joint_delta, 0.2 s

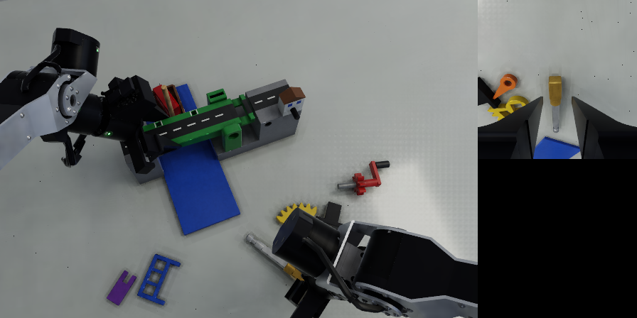R joints 49 80 36 -35 2 10, 160 -115 46, 14 13 -98, -63 77 1, 36. L joints -17 125 94 -38 34 56, 430 48 89, 10 -62 -78, 99 16 0, 54. Camera 109 2 636, 41 -9 -91, -22 -98 0

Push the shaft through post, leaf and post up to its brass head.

R498529484540500497501 L500500500500500500460
